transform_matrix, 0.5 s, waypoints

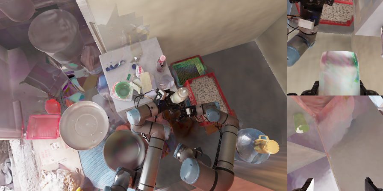R 389 -119 468, 20 92 -33, -88 32 36, 87. L 439 -134 753, 14 -95 -29, 99 15 0, 64. Camera 266 142 1705, 25 -9 -96, -31 -95 0
right matrix: -0.435 -0.879 0.196 0.389 -0.222 0.316 0.922 -0.119 -0.872 0.358 -0.333 0.468; gripper: 0.087
left matrix: -0.043 0.989 0.139 0.439 0.288 0.146 -0.947 -0.134 -0.957 -0.001 -0.291 0.753; gripper: 0.064

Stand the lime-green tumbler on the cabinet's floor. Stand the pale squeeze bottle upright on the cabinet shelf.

right matrix: -0.205 -0.977 0.050 0.403 -0.198 0.092 0.976 -0.177 -0.958 0.190 -0.213 0.668; gripper: 0.088
left matrix: -0.045 0.989 0.139 0.439 0.289 0.146 -0.946 -0.134 -0.956 -0.002 -0.292 0.753; gripper: 0.024
